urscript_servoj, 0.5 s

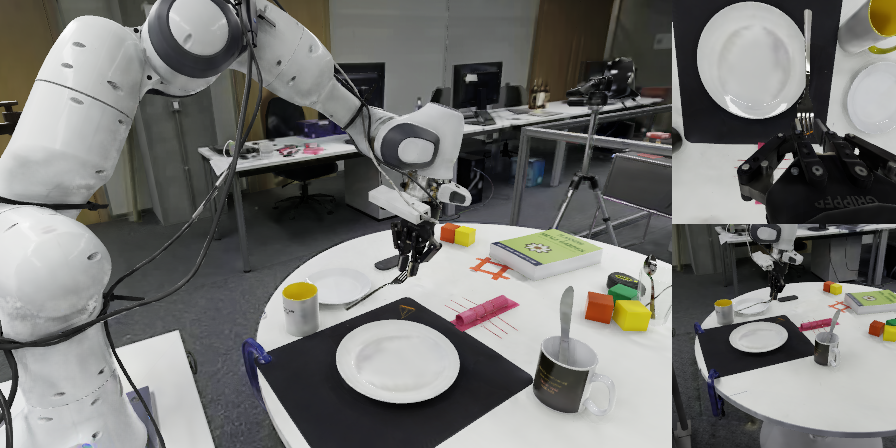R joints 25 33 -24 -98 20 117 -16, 621 68 151, -17 7 -98, -13 99 10, 23. Camera 126 -581 577, 42 83 -37, 89 -46 -4
servoj([0.4374, 0.5803, -0.4198, -1.7049, 0.3532, 2.0434, -0.2824])
rq_move(189)

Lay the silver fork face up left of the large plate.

servoj([0.4869, 0.7617, -0.3876, -1.5692, 0.3462, 1.9500, -0.0637])
rq_move(255)
